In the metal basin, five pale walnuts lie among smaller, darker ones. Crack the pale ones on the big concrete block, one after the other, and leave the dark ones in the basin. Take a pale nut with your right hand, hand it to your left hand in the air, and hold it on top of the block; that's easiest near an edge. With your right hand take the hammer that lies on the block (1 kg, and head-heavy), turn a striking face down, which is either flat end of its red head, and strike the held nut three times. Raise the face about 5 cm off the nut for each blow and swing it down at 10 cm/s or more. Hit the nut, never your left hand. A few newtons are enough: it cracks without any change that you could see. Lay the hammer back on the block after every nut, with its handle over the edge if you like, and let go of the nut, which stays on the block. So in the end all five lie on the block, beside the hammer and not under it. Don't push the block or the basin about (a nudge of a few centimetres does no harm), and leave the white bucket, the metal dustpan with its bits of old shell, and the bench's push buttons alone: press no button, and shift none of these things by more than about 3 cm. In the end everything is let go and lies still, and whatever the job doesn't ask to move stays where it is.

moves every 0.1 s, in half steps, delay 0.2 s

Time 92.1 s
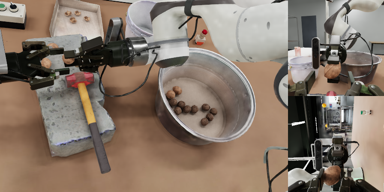C556 R484654363406499465498600503034e601574317 L487657365594501535535500406065e422568258

R488514506493498495490
R488514506492498494490
R489514505493498495490
R492510501 L500504500
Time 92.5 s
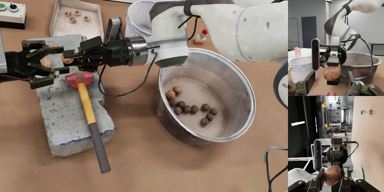C556 R483655363406499465499600502034e601574317 L487656365594500535535500406065e421568258

R496506499
hold
hold
R506498499
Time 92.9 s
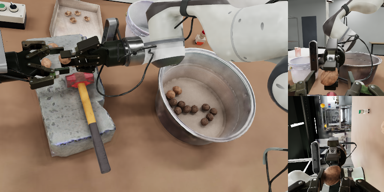C556 R481656364406500465500600499034e600575318 L487656365594500535535500406065e421568258

R506500499
R504500498
R505500496
R503498495
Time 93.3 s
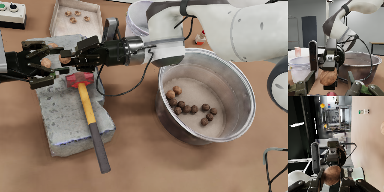C556 R481656364406500465500600499034e600576318 L487656365594500535535500406065e421568258

R503498495
R503498495
R503498495 L497502505
R503498495 L495502511
R502498497 L495502511
R502496497 L496502509
R504496498 L500502507
R503496500 L502500504
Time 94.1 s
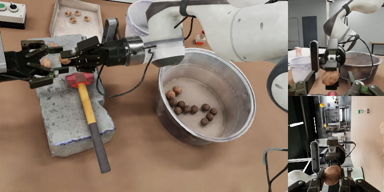C556 R482656364407500465500600500034e600576318 L486656366593500536536500407065e421568259

R503498500 L502500504
L502502504
L500502503
L502504501
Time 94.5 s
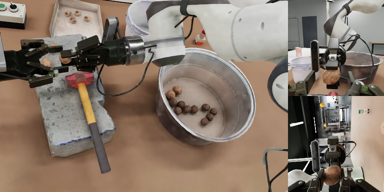C556 R482656364407500464500600500034e600575318 L486656366593500536536500407065e421568259

L502504501
L502504501
L503504500
hold
hold
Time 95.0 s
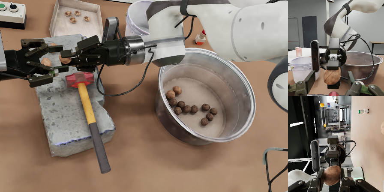C556 R482656364407500464500600500034e600575318 L486656367593500535535500407065e421568259

hold
hold
hold
hold
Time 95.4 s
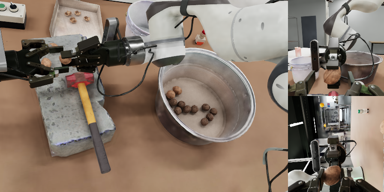C556 R482656364407501464501600500034e600575318 L486657366594501535535500406065e421569259

L498496499
L498494499
L498494499
L498494499
L498494499
L498494499
L498494499
L498494499
L498494499
L498494499
L500496497
L500496497
L501496496
L501496496
L501498496
hold
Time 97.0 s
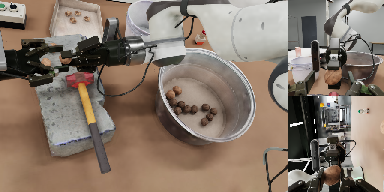C556 R482656364407501464501600500034e600575318 L486656367594500535535500406065e421568259

L497502498
L497504498
L497504498
L497504498500500500460
L498502499500500500460
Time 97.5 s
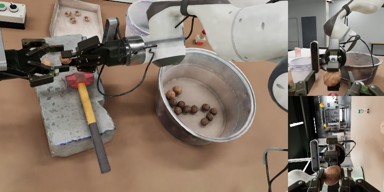C556 R482656364407500464501600500034e600575318 L486656366594500535535500406065e421568259

L498500499502500501460
L500500500502500501460
L499500502502500501467
L499500502502500501467
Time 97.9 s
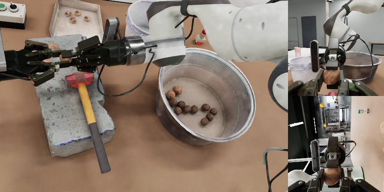C556 R482656364407500464501600500034e600575318 L486656366594500535535500406033e421568259

R498500499500500500537 L499500502502500501467
R498500499500500500537
R498500499500500500537
R498500499500500500527
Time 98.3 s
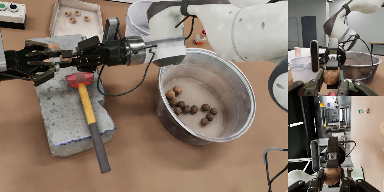C556 R482656364407500464501600500038e600575318 L486656366594500535535500406032e421568259

R521504505500500500515
R544506511
R549512510505500486500 L482506490499500504490
R548516509512500472500 L461510482497500508490
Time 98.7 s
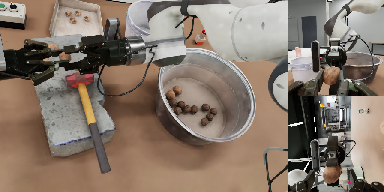C556 R483656364407500464500600499070e600575318 L486656367594500535535500406032e421568259

R533516501517500458500 L454534485496500512490
R521514495518502449500 L456554489495498511490
R512514489519502445500 L472574495495498514490
R509516487520502443500 L484588501495500514490
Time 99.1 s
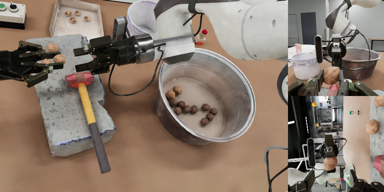C556 R490659366408513464512599505070e603572316 L481659365594505535535500406032e420568258

R510520490520504443500 L491596509497500515490
R510524492521504446500 L493602517497500515490
R513524495519504448500 L495596521498500513490
R512526496519504448500 L499584526499500512490
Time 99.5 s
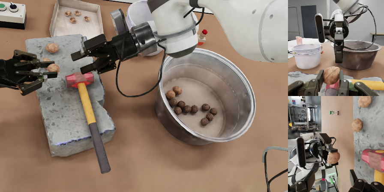C556 R491662364415542467539591515070e604565307 L478669363593512536536499407032e422569259

R513524499519504448500 L502570528500500507490
R512522501519504448500 L504560529
R509520501519504448500 L503552527
R505518503520506451500 L503548524
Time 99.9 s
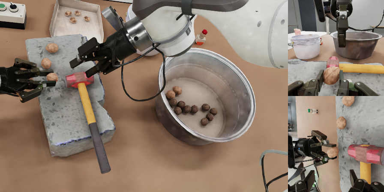C556 R494666362431566472562575523070e604562300 L477679363592518534535500406032e427574261

R500516507522506452500 L502542521
R498516510522504452500 L502538521
R494514513522504452500 L501536520
R492514514523504453500 L501534520
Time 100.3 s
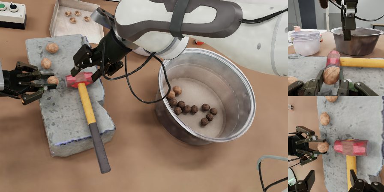C556 R497670360452585479580552529070e602561296 L477683363592520534535500406032e429577263

R490518515522504452500 L501534520
R488522514520504451500 L501536520
R483528517520502451500 L499530519
R481530521520502451500 L499526519e511530527
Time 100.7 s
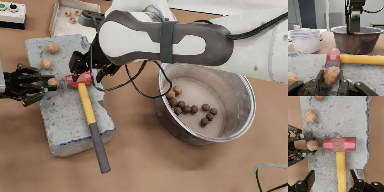C556 R500671359476596490591526533070e599561293 L478686364592520534535499406032e430579264

R479548520517502465500 L499522519
R478560521512502479500 L499518519503498495490
R482566519507502490500 L499516519
R485548521506502495500 L500514517
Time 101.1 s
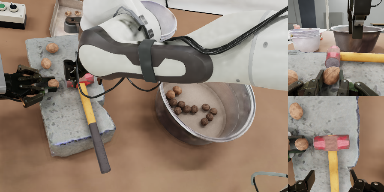C556 R501675358497600497594504535070e593564292 L478688364592520534535500406032e431580265

R481538523507502497500 L500516514
R478532521507502500500 L500514510
R476530520507502500500 L500514507
R476530517507502500500 L498514506
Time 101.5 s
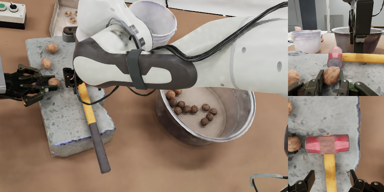C556 R502682358501600497594500534070e589567294 L478688365592517535536500407032e431582267

R477530516506502502500 L500514507
R477530516506502502500 L500514507
R478530514 L498514506
R479530512 L498514506
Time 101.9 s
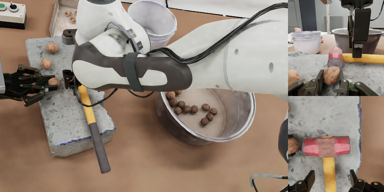C556 R502685359501600497594500534070e588568294 L478688365592516535535500406032e431582268

R480524511 L498514506
R479518510 L498514506
R479514510 L498514506
R480510508 L498514506
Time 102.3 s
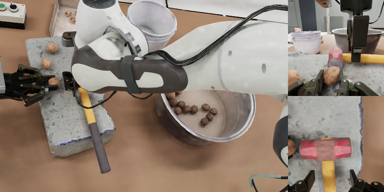C556 R502688359501600498594500534070e587569295 L478688365592516535535500406032e432583268

R480510508 L498514506
R480510508 L498514506
R481510506 L498514506
R485508504 L498514506
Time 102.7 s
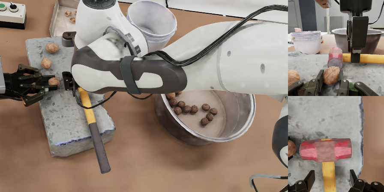C556 R501688360501600498594500534070e587570295 L478688365592516535535500406032e432583268

R488504504 L498514506
R490500503 L499514504
R494496505 L499514504
R498496503 L498514506
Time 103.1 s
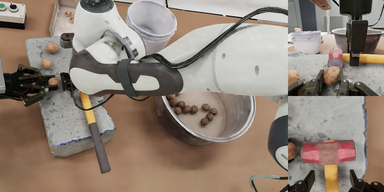C556 R500690360500600499594500533070e586570295 L478688365592516535535500406032e432583268

L498514506
R504500501 L499514504
R504500501 L498514506
R504500501 L498514506
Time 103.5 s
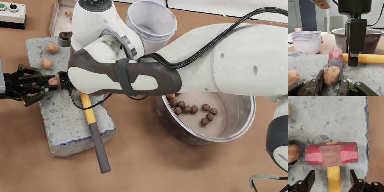C556 R499690360499600500594501533070e585571295 L478688365592516535535500406032e432583268

R504500501 L499514504
R504500501 L499514504
R504500501 L499514504
L498514506
L499514504
L499514504
R502498501500500500460 L499514504
R502500501500500500460 L499514504
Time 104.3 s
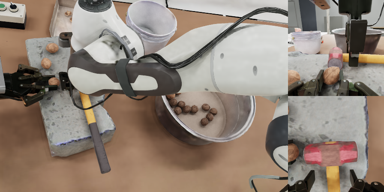C556 R499690360500600500594500534070e585571295 L478688365592516535535500406032e432583268

R500500500500500500460 L499514504
R500500500500500500460 L499514504
R500500500500500500463 L499514504
R500500500500500500473 L499514504
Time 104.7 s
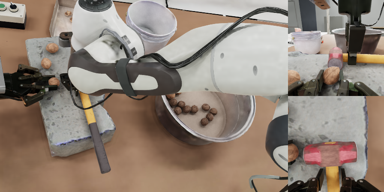C556 R499690360500600500594500533033e585571295 L478688365592516535535500406032e432583268

R500500500500500500476 L499514504
R500500500500500500476 L499514504
R498474499500500500476 L499514504
R496448499 L499514504
R490436498492498514490 L499514504
R482428497487494530490 L499514504
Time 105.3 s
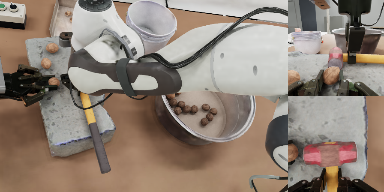C556 R500690360501600500594500533025e585571295 L478688365592516535535500406032e432583268

R476420496479492544490 L499514504
R473416493475490556490 L499514504
R474414489475490560490 L499514504
R476414486476490562490 L499514504
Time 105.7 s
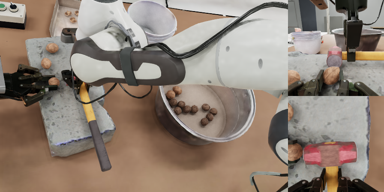C556 R498687361492599492593510534025e588570297 L478688365592516535535500406032e432583268

R477416481478492560490 L499514504
R475416480478492560490 L499514504
R472416481479492561490 L499514504
R472414481478492560490 L499514504
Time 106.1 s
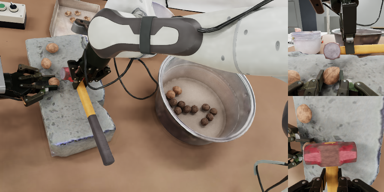C556 R495682361468592477586538535025e593568302 L478688365592516535535500406032e432583268

R475412480478494560490 L499514504
R473410483478494560490 L499514504
R471412485478494560490 L499514504
R468414487476494562490 L499514504
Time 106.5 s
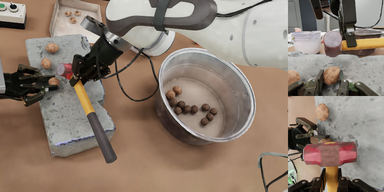C556 R493678359448578464572562532025e597568306 L478688365592516535535500406032e432583268

R465416490475496560490 L499514504
R462418495474496562490 L499514504
R458418500475496563490 L499514504
R453414504474496565490 L499514504
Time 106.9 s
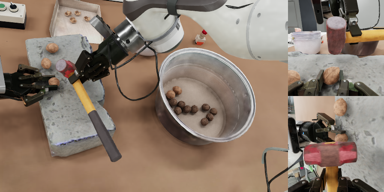C556 R491672356434558452553581525025e600570311 L478688365592516535535500406032e432583268

R451412507474498565490 L499514504
R448412508474498565490 L499514504
R448420505481500552490 L499514504
R449428503487504540490 L499514504
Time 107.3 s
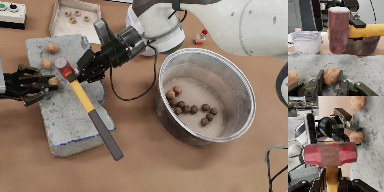C556 R489668354425533443531594514025e601575318 L478688365592516535535500406032e432583268

R452434503491506530490 L499514504
R454432500494506525490 L499514504
R458430497496506524490 L499514504
R461432500494506523490 L499514504
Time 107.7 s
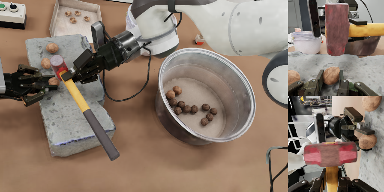C556 R485667354423520440519598509025e600580323 L478688365592516535535500406032e432583268

R461434500494506523490 L499514504
R466438503495506521490 L499514504
R471440507496506519490 L499514504
R475440507496506519490 L499514504
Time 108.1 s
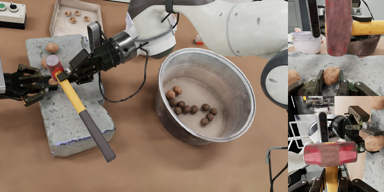C556 R483666352423518439517598508025e600581324 L478688365592516535535500406032e432583268

R475440507496506519490 L499514504
R475440507496506519490 L499514504
R477440508496506519490 L499514504
R480448508497506515490 L499514504
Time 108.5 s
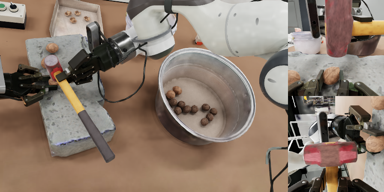C556 R482665352423517439516598508025e600581324 L478688365592516535535500406032e432583268

R488462506498506510490 L499514504
R495478504498504506490 L499514504
R502488501 L499514504
R506494499 L499514504
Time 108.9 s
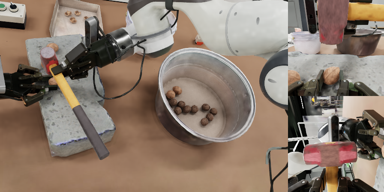C556 R479660353420511440509599506025e600581324 L478688365592516535535500406032e432583268

R506498499 L499514504
R505498496 L499514504
R503500495 L499514504
R505500493 L499514504
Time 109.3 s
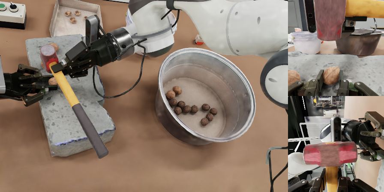C556 R479659354420510441508600506025e600581324 L478688365592516535535500406032e432583268

R505500493 L499514504
R503502495 L499514504
L499514504
L499514504
L499514504
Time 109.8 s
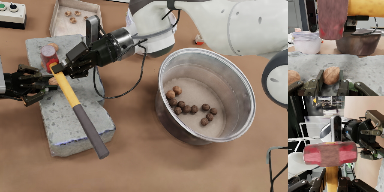C556 R479658353420510441508600506025e600581324 L478688365592516535535500406032e432583268

L499514504
L499514504
L499514504
R501530506 L499514504
R503560507 L499514504
R506588509 L499514504
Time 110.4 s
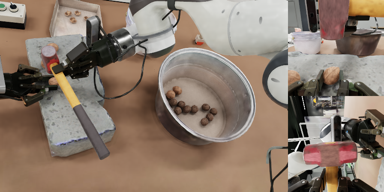C556 R479658353420510441508600506025e600581324 L478688365592516535535500406032e432583268

R508610510 L498514503
R514618515 L498514503
R521616519 L498514503
R507540517 L498514503
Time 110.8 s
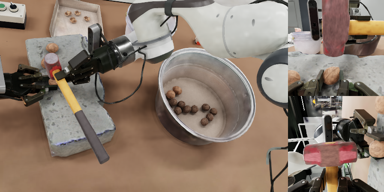C556 R481668353419510442508599506025e600583326 L478688365592516535535500406032e432583268

R492474514 L498514503
R485442511503498492490 L498514503
R481414506501498491490 L498514503
R483416500500498493490 L498514503
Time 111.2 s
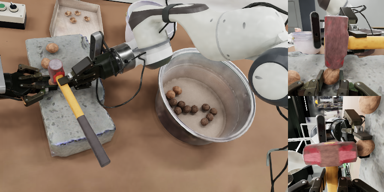C556 R483672354419507442505600505025e599586328 L478688365592516535535500406032e432583268

R486434495500498493490 L498514503
R495498494499498492490 L498514503
R500556493497498493490 L498514503
R503600495496498492490 L498514503
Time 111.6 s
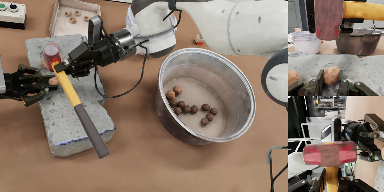C556 R480658355419509442505600507025e601581325 L478688365592516535535500406032e432583268

R505620496497498493490 L498514503
R514624505 L498514503
R521620512 L498514503
R511540512 L498514503
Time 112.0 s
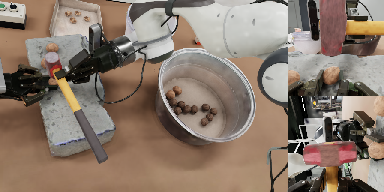C556 R481668353418510443508600505025e600583326 L478688365592516535535500406032e432583268

R498476510502494497490 L498514503
R490444508503496492490 L498514503
R486414502502496494490 L498514503
R487418498500496493490 L498514503
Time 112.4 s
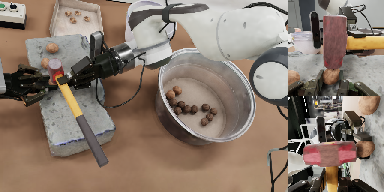C556 R482672354418508443506600505025e600586328 L478688365592516535535500406032e432583268

R490434493500496493490 L498514503
R496498492499496492490 L498514503
R500556493499496492490 L498514503
R506600495499496492490 L498514503
